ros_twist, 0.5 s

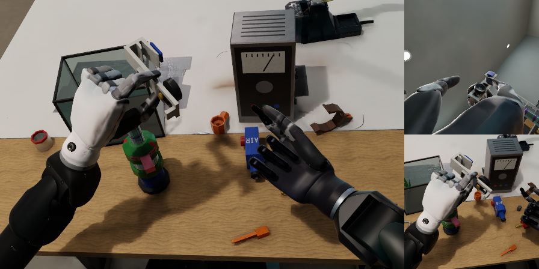R 416 -129 263, 43 53 73, 62 41 -67, 39, tips -19 72 181, -20 134 190, -26 87 129, -44 91 126, -64 96 121. L 417 19 306, 64 -77 -6, -11 -17 98, 30, tips 10 94 158, 9 155 163, 19 114 109, 37 109 105, 54 114 103. Camera 12 -189 710, 60 23 -76, 19 -97 -14

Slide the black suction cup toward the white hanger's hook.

right_twist: {linear: {x: -0.050, y: 0.095, z: 0.023}, angular: {x: -0.31, y: 0.57, z: 0.07}}
right_gripper: {position: 0.049}
right_thumb: {thumb_x: 0.000, thumb_y: -0.002, thumb_z: 0.000}
right_index: {index_x: 0.000, index_y: 0.005, index_z: 0.000}
right_middle: {middle_x: 0.000, middle_y: 0.000, middle_z: 0.000}
right_ring: {ring_x: 0.000, ring_y: 0.000, ring_z: 0.000}
right_little: {little_x: 0.000, little_y: 0.000, little_z: 0.000}
left_twist: {linear: {x: 0.000, y: 0.000, z: 0.000}, angular: {x: 0.00, y: 0.00, z: 0.00}}
left_gripper: {position: 0.000}
left_thumb: {thumb_x: 0.000, thumb_y: 0.000, thumb_z: 0.000}
left_index: {index_x: 0.000, index_y: 0.000, index_z: 0.000}
left_middle: {middle_x: 0.000, middle_y: 0.000, middle_z: 0.000}
left_ring: {ring_x: 0.000, ring_y: 0.000, ring_z: 0.000}
left_little: {little_x: 0.000, little_y: 0.000, little_z: 0.000}
